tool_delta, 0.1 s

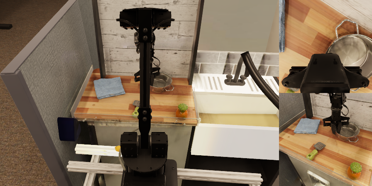R 24 497 683, 1 100 0, 90 -1 43, 6. Camera 523, -1 62 78, 100 1 0

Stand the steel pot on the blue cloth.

R500500500500500500494
